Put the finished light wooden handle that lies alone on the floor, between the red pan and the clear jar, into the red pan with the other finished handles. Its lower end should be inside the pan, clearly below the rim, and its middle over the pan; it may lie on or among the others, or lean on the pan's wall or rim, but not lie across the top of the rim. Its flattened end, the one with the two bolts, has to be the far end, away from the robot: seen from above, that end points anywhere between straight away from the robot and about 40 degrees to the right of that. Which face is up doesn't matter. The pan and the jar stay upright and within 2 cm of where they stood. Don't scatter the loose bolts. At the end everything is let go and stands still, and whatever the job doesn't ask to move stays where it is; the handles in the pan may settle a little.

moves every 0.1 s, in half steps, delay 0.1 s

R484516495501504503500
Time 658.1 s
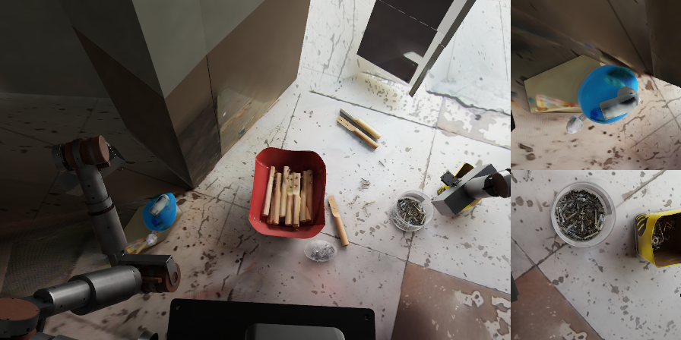C568 R632788350503596526579481558072e663763278 L405789362501597524579485560072e432768293

R470530488501506503500
R448552478501508506500
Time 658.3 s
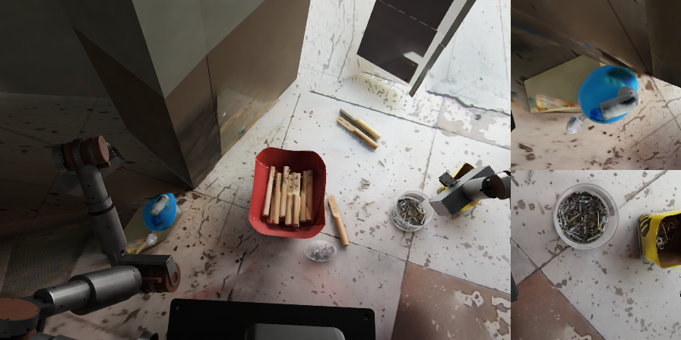C568 R630791350503596527581482556072e661765276 L405789362501597524579485560072e432768293

R432568473503512509500
R425576466501512510500
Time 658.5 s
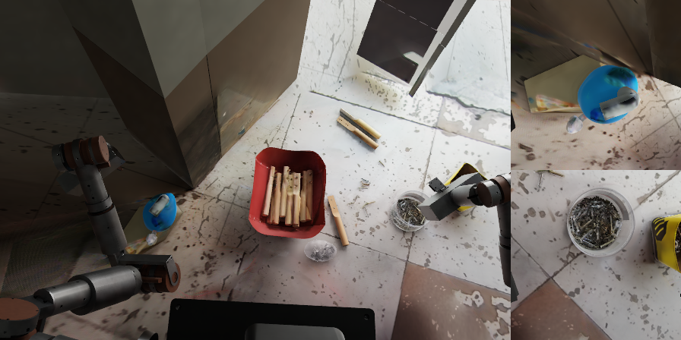C568 R623797348501596529584483552072e657769272 L405789362501597524579485560072e432768293

R423580465501514510500e455536445
R420580465503514509500e454532442
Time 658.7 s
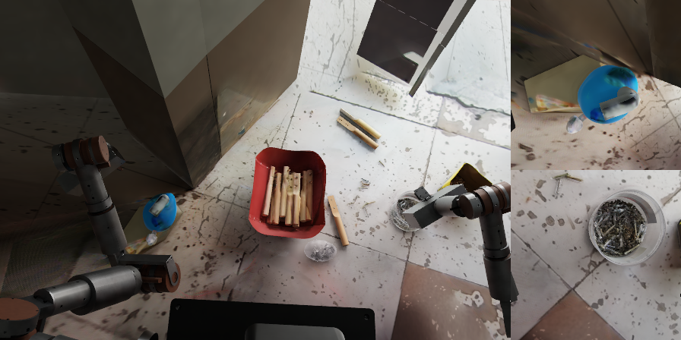C568 R615805345499595530587486547072e651773266 L405789362501597524579485560072e432768293

R420580465502512508500
R420580465502516511500
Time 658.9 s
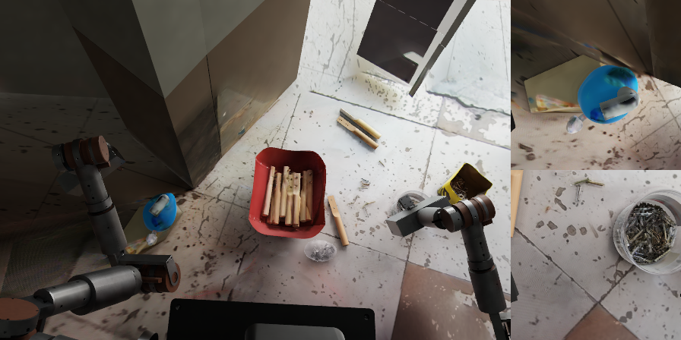C568 R606814342497595532590488541072e646777259 L405789362501597524579485560072e432768293

R421580468503518514500
R420584472501516513500
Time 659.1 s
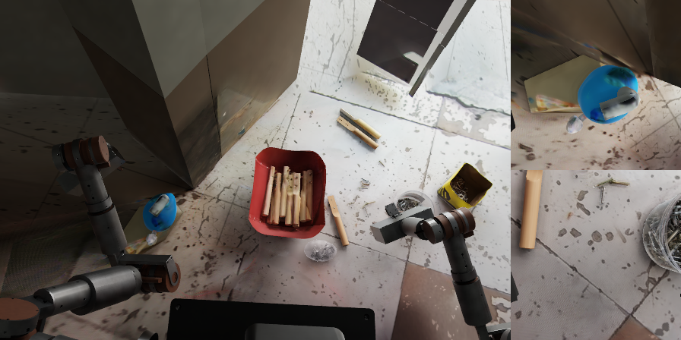C568 R597822339495594534593492535072e639780252 L405789362501597524579485560072e432768293

R424586475501514510500
R432582484500510507500e453506470
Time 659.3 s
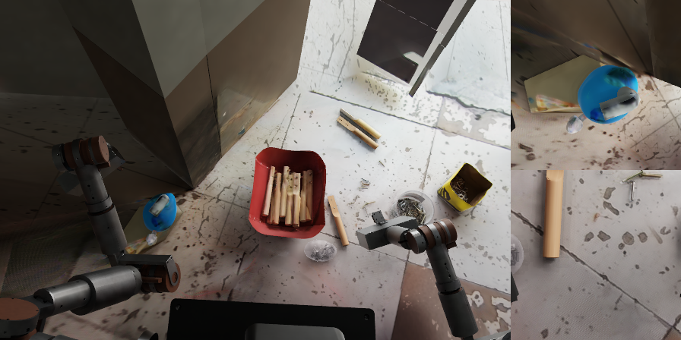C568 R589831337493593536596496528072e632781245 L405789362501597524579485560072e432768293

R439580492500506504500
R457562501
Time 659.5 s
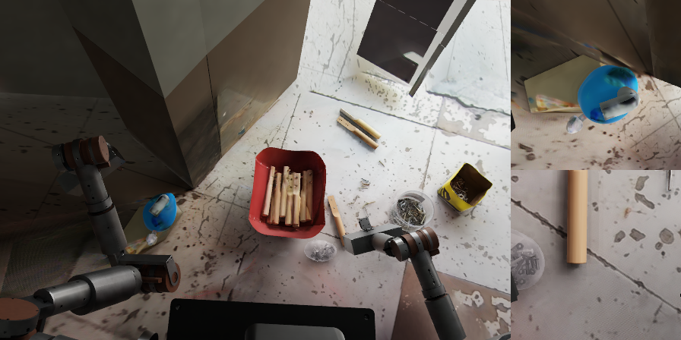C568 R582841335492593536597499525072e627782242 L405789362501597524579485560072e432768293

R472546506501502503500
R487524506
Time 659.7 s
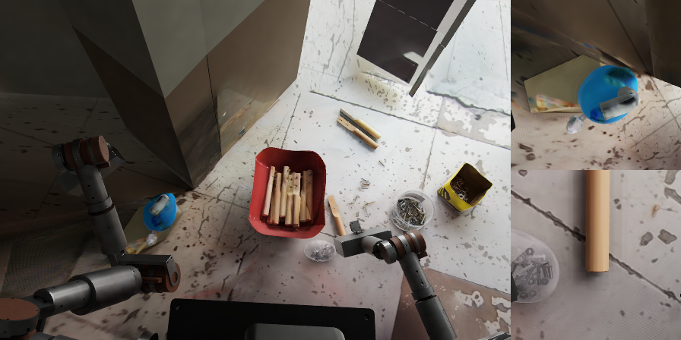C568 R577847335491593537597500524072e623782242 L405789362501597524579485560072e432768293

R498506499
hold
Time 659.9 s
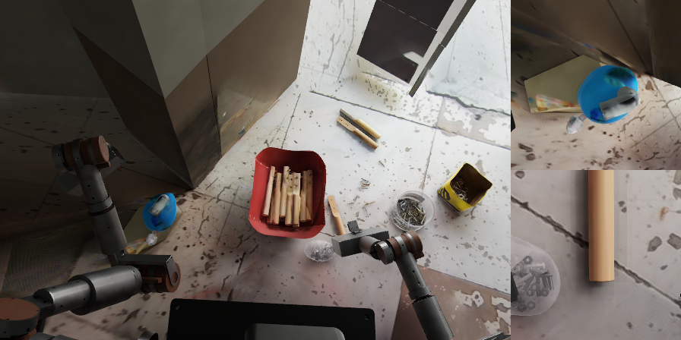C568 R577849336491592537597500523072e622782241 L405789362501597524579485560072e432768293

hold
R502516508498500499491
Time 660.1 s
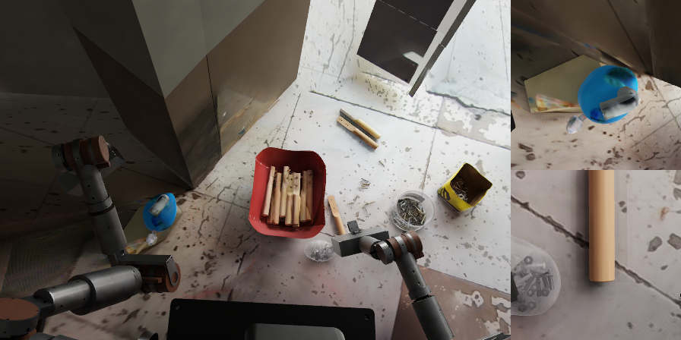C568 R577849336491592537597500523072e622782242 L405789362501597524579485560072e432768293

R500532514499500497491
R498546522499500497480
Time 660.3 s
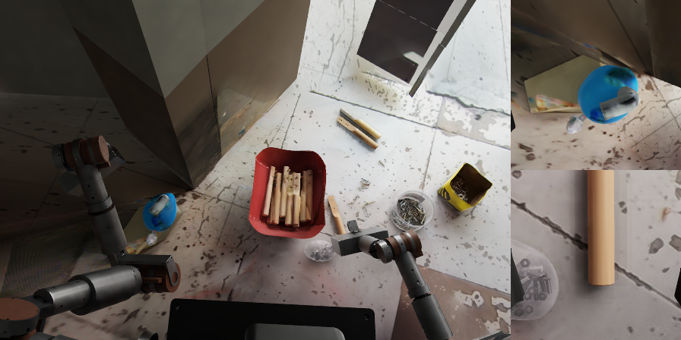C568 R577851337492593537597500523066e622782243 L405789362501597524579485560072e432768293

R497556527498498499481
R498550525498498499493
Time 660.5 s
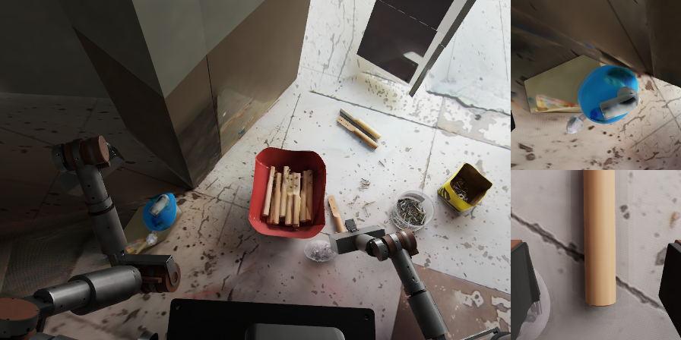C568 R576857339492593537597499523051e620782245 L405789362501597524579485560072e432768293

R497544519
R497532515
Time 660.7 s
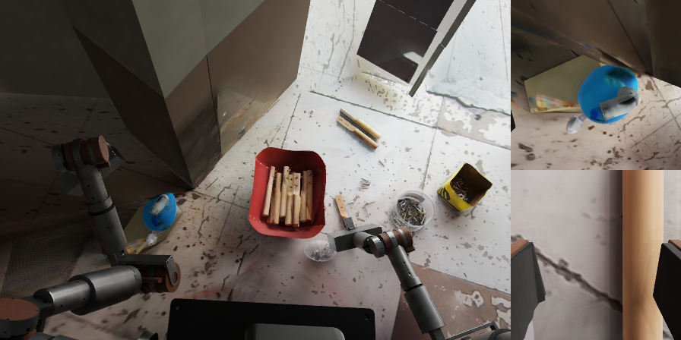C568 R576862342492593537597499523048e619782248 L405789362501597524579485560072e432768293

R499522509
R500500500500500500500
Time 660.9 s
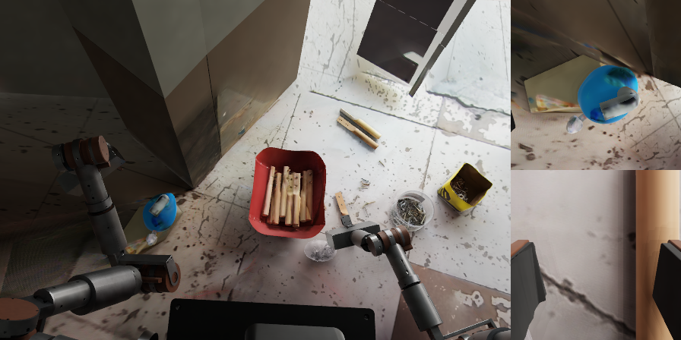C568 R575861344491592538597499524048e618782249 L405789362501597524579485560072e432768293

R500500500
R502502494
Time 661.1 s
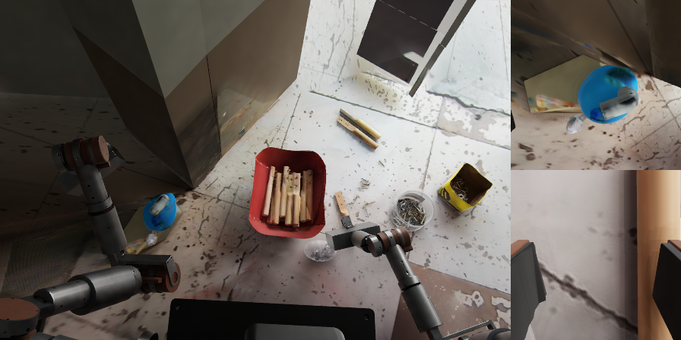C568 R575862343492592538597499523048e618782248 L405789362501597524579485560072e432768293

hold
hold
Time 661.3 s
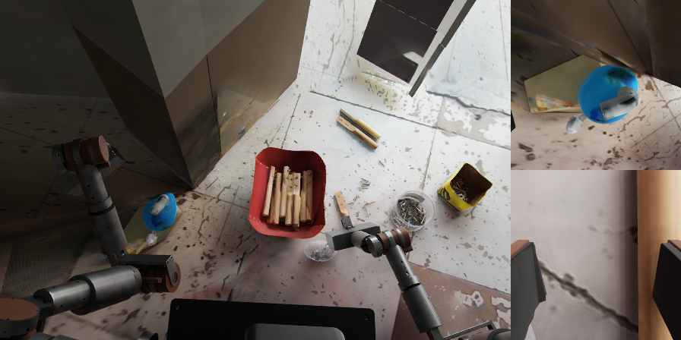C568 R575862343491592538597499523048e618782248 L405789362501597524579485560072e432768293

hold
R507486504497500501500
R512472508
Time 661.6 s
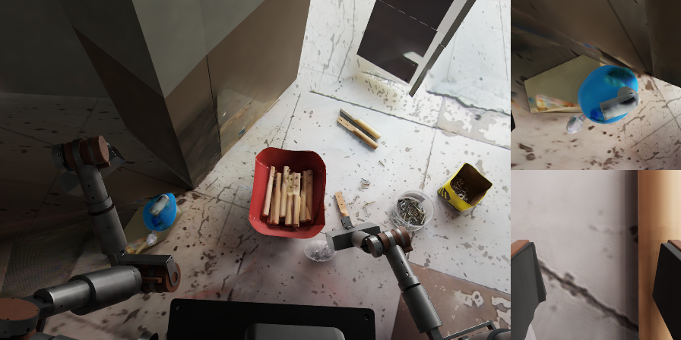C568 R575862343491592537597500523048e618782248 L405789362501597524579485560072e432768293

R527486517492500497500
R540504523483500496500
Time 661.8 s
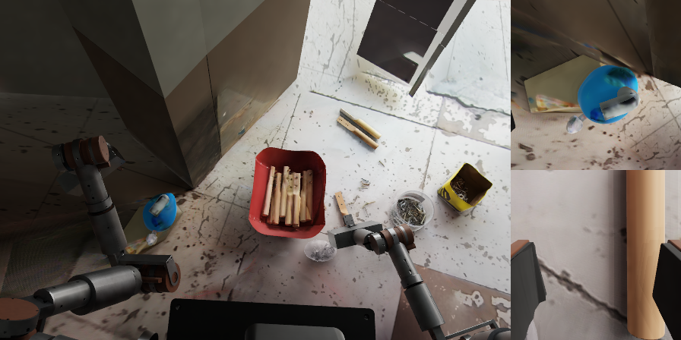C568 R577859344492593536597500523048e619782250 L405789362501597524579485560072e432768293

R526520526489500498500
R508534524
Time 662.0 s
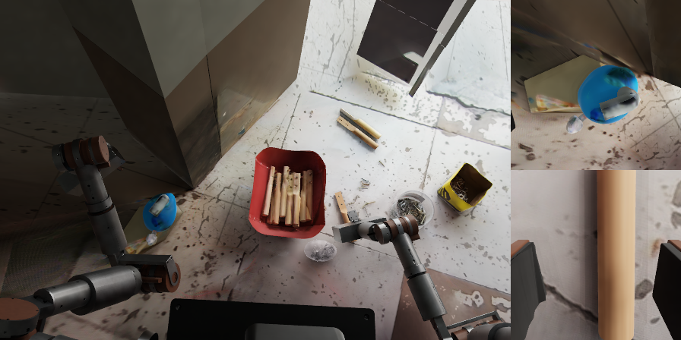C568 R581860347493595531597500523048e620781255 L405789362501597524579485560072e432768293

R501532513
R498522506
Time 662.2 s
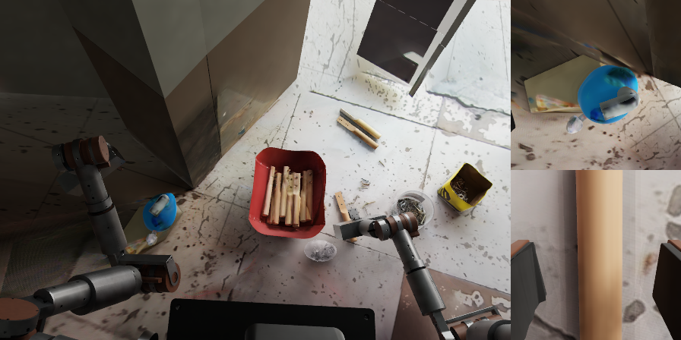C568 R582865348493595530597500523048e619781257 L405789362501597524579485560072e432768293

R498516506
R500512504
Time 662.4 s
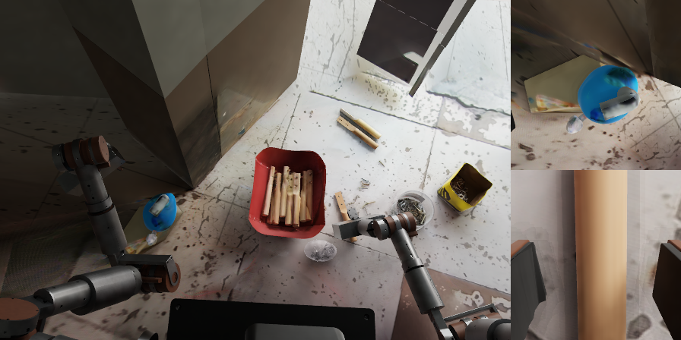C568 R581866349493595530597500523048e619781258 L405789362501597524579485560072e432768293

R499506502500500500460
R500500500500500500460
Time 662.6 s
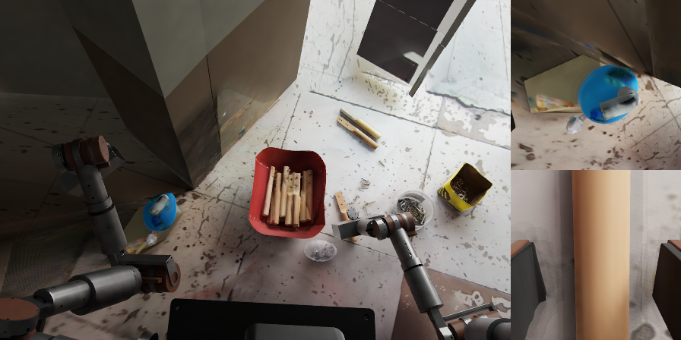C568 R581868349493595530597500523037e618781259 L405789362501597524579485560072e432768293

R500500500500500500475
R500500500500500500480
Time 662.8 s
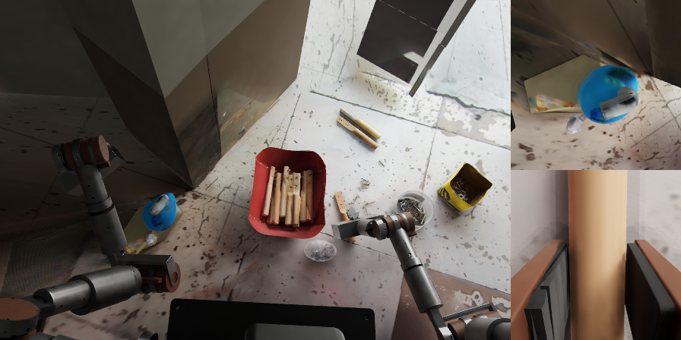C568 R581868349493595530597500523022e618781259 L405789362501597524579485560072e432768293

R502500501500500500480
R500500500500500500480
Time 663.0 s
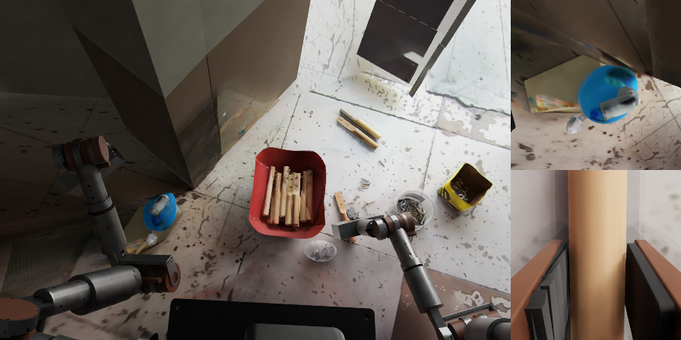C568 R581868349493595530597500523022e618781259 L405789362501597524579485560072e432768293

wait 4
R501480498
R501458498500502500490
R502430497502506501490
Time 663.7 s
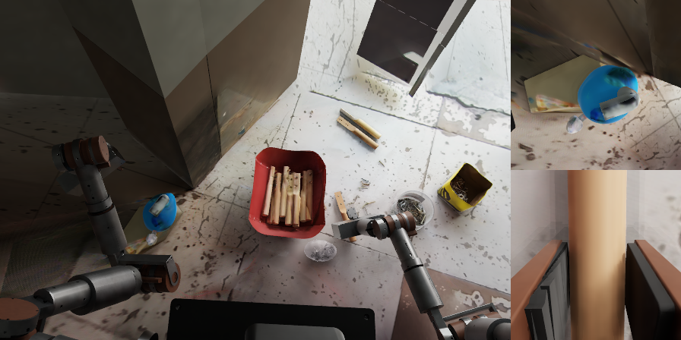C568 R581864349493595530597500523022e619781258 L405789362501597524579485560072e432768293

R500406496501508503490
R487398501501510503490
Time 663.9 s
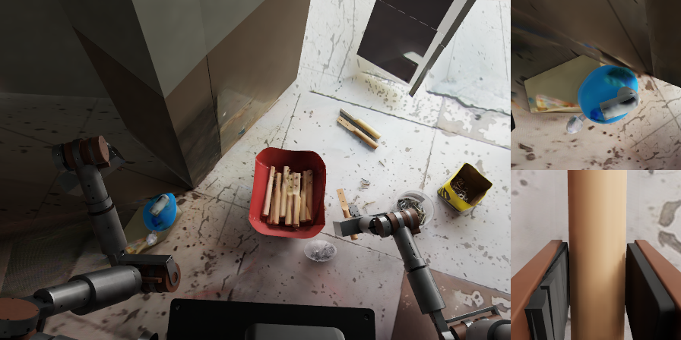C568 R581855349493595530598501521022e619781257 L405789362501597524579485560072e432768293

R472394506503510502490
R449420512504522505490
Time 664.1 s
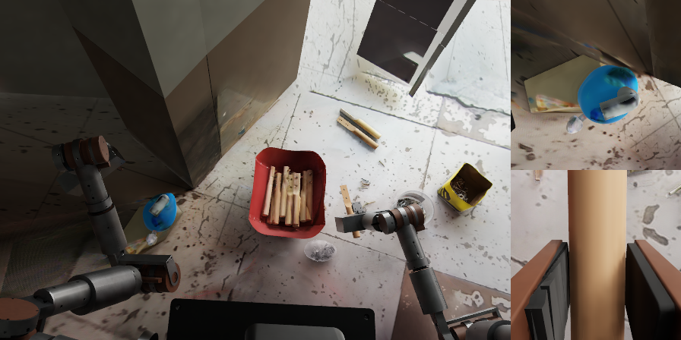C568 R580845348494595530599501517022e618781257 L405789362501597524579485560072e432768293

R430446519502534508490
R407468523502538511490
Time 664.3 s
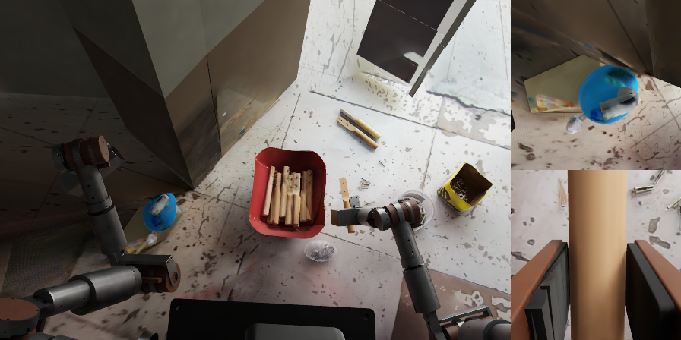C568 R574837350495595532600503506022e611780258 L405789362501597524579485560072e432768293

R393486529502540511490
R386494526501540513490
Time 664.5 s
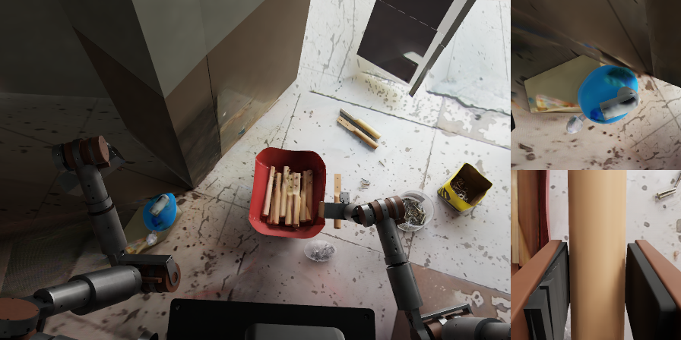C568 R564834353497594533599507490022e600778260 L405789362501597524579485560072e432768293

R383494530502540511490
R431496515501520506490e476482537 Le500500500
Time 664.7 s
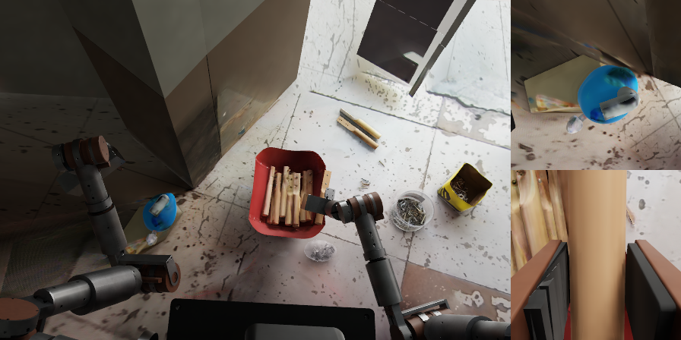C568 R552834356498594535596511474022e589775262 L405789362501597524579485560072e432768293

R481494504e535502534 Le500500500
R507500504e534504522 Le500500500
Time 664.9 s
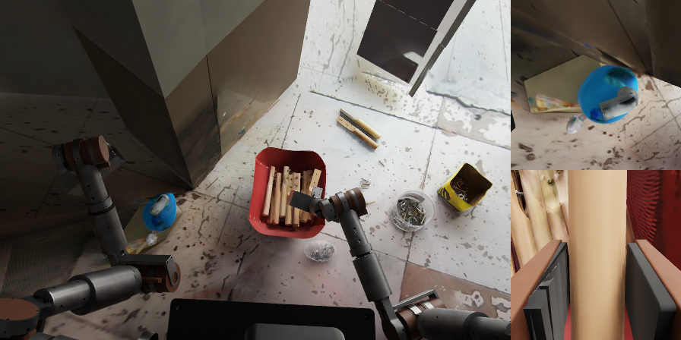C568 R546834357498594535594514469022e587773265 L405789362501597524579485560072e432768293

R464506512501520506490
R462506511501520506490e479484522 Le500500500
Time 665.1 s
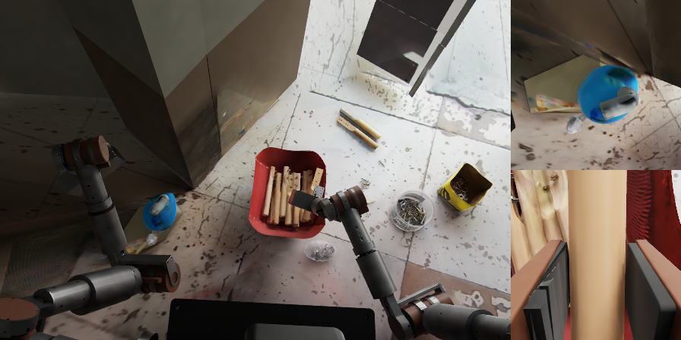C568 R545834358499594535593514466022e589773267 L405789362501597524579485560072e432768293

R486500500e515496524 Le500500500
R467506514501520503490
